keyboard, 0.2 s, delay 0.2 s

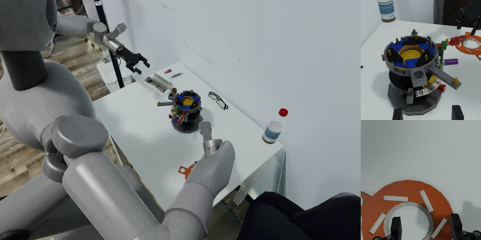R 101 805 417, -1 93 37, 99 -4 13, 50. L -168 632 810, 78 31 -54, -57 1 -82, 50. Camera 878, 0 78 63, 100 0 0

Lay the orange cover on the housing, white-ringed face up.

R> d3 f2 s3 k2 q1
